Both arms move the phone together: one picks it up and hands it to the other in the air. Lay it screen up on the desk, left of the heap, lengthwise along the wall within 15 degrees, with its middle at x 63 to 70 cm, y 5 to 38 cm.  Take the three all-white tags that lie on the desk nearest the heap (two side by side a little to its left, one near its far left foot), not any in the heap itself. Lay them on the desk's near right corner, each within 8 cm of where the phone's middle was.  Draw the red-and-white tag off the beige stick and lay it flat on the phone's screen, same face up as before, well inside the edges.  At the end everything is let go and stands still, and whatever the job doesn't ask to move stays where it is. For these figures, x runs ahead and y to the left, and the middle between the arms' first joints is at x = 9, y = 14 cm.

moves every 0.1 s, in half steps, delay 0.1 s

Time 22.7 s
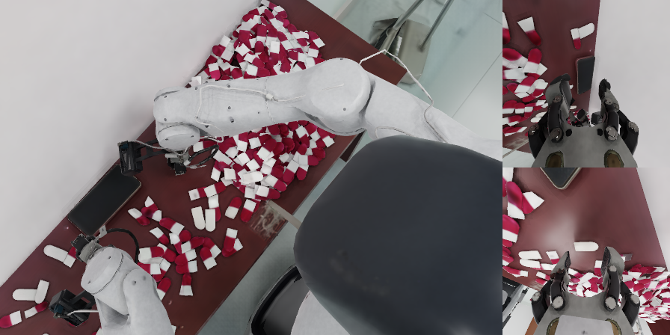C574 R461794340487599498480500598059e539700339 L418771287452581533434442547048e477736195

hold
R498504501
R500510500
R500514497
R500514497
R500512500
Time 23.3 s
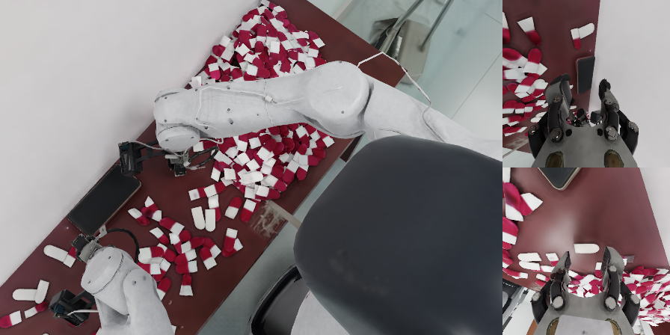C574 R461796340487599497481500598059e539701338 L418771287452581533434442547048e477736195

R501512502
R501514502
R501512502
R500508500
R500506500
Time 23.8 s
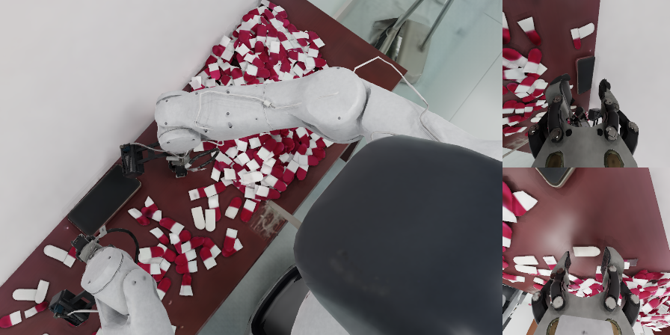C574 R461799340487599497481500598059e538703336 L418771287452581533434442547048e477736195

R500506500
R501506502
R498504501
R498504501
R500506500
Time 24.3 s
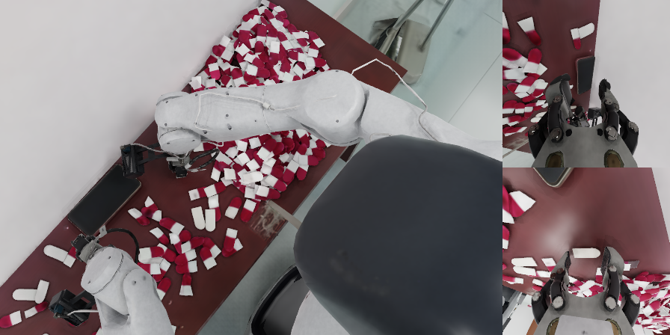C574 R461800340487599497481500598059e537703335 L418771287452581533434442547048e477736195

R500500500
hold
hold
hold
R500500500500500500471
R500500500500500500471
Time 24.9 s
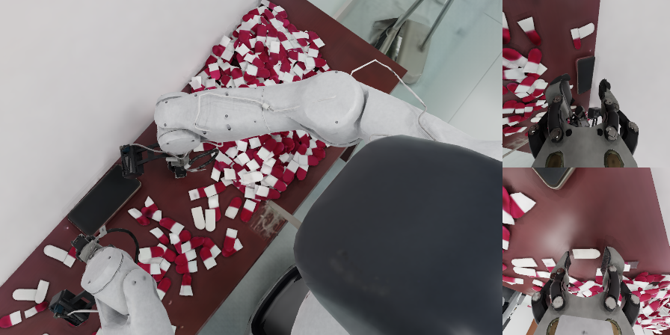C574 R460800340487599497481500598055e537703335 L418771287452581533434442547048e477736195

R502502499500500500481
R502502499500500500486
R502502499500500500486
R502502499500500500486
hold
